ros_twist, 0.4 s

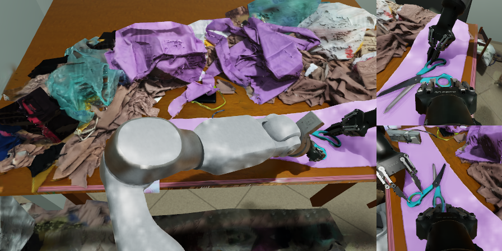R 486 -363 20, 31 49 -82, 84 -55 -1, 13. L 430 -296 28, 8 -74 -66, -99 -16 6, 44. Camera 158 198 709, 55 -13 -82, -23 -97 0

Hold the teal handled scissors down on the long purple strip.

right_twist: {linear: {x: 0.014, y: -0.003, z: 0.001}, angular: {x: 0.01, y: -0.01, z: 0.20}}
right_gripper: {position: 0.000}
left_twist: {linear: {x: 0.000, y: 0.000, z: 0.000}, angular: {x: 0.00, y: 0.00, z: 0.00}}
left_gripper: {position: 0.043}
